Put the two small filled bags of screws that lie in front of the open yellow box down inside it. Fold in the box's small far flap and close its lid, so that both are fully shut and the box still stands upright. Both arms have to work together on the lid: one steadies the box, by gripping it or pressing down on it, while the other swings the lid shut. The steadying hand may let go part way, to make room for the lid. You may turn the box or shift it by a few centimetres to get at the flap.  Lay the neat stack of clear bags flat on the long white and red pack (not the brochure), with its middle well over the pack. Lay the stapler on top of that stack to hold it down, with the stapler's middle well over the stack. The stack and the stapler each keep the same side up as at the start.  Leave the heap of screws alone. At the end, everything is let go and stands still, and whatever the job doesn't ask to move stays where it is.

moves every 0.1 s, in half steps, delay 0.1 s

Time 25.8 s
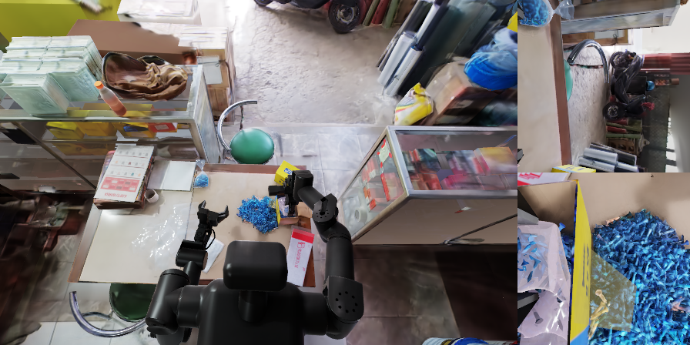C561 R544828372494595469487530594073e567728320 L454804375522524595598497479107e434771238

R499504494
hold
hold
hold
R502462504
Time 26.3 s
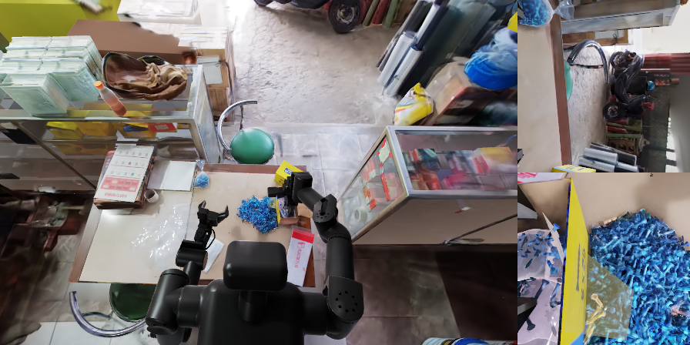C561 R544829371494595468487531594073e568728320 L454804375522524595598497479107e434771238

R501422508
R502396520
R502394520
R499436514
R499476510e508494499
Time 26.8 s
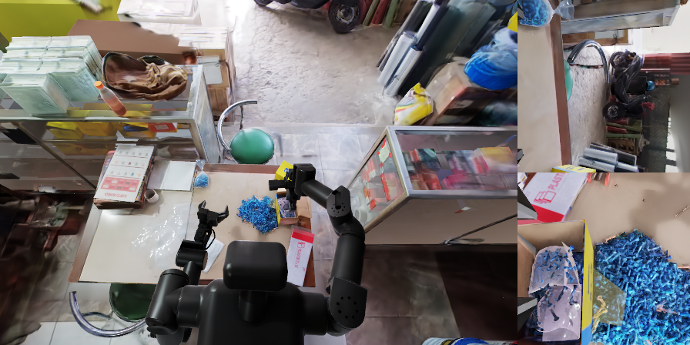C561 R545810373494595469487530594073e577716323 L454804375522524595598497479107e434771238

Re502508496
hold
hold
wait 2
R506494503498514504500
R512490505497530510500
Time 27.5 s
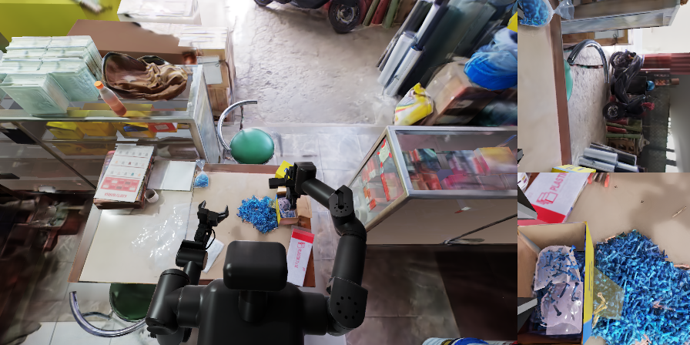C561 R544809373493595468489531594073e579716322 L454804375522524595598497479107e434771238

R515488507499536512505 Le463494507
R516488505499536514505 Le451492508
R514488505499534514506
R515490507497536512500
R513488507497536514505 L527494494496512504493e449488513
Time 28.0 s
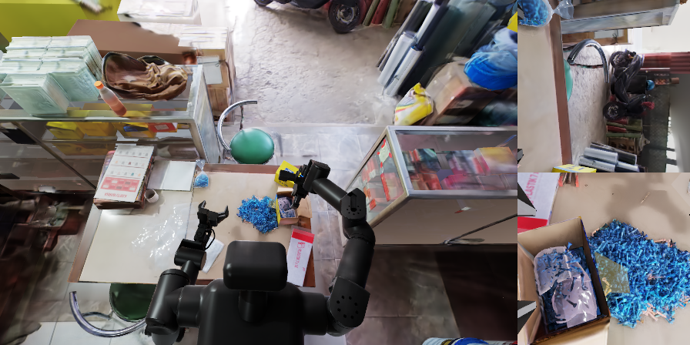C561 R548806375473592472515533593079e587715320 L455803375522524595598497478107e428770240

R513488507499536514500 L551488489491526509493e428484522
R515490507499536512505 L563478488493534513487
R511492507497534512500 L568476486493534511491
R511492507497534514505 L566478486493534511487
R513492509499536514500 L566478486493534511491
